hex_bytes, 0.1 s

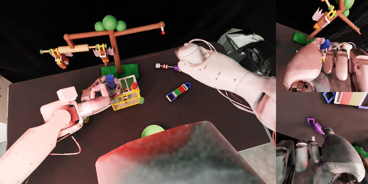R 220 751 448, 25 97 -2, -11 0 -99, 44, tips -48 -70 200, -43 -121 199, -23 -78 100, -3 -80 92, 15 -86 82. L -105 565 274, 22 3 98, 98 -4 -22, 27, tips -42 84 194, -42 120 196, -19 78 98, 0 79 93, 19 85 82. Camera 806, 0 93 36, 100 0 0

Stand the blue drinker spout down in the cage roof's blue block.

800800800800800800853800800800800800800800800800800800800800800800800800800800800800FFF800800800800800800800800800800800800800800800
